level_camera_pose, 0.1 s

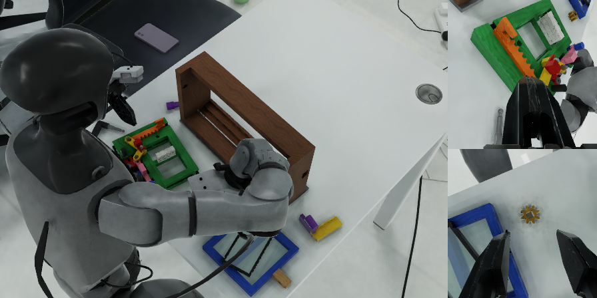R -25 1004 510, -45 87 -19, -40 0 92, 46. L -203 996 725, 57 62 -54, -17 -55 -82, 0. Camera 1054, 0 84 55, 100 0 0
R494751378455587481460500592046 L449749431557562446483445418000

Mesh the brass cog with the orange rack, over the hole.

R493752377455587480460500592046
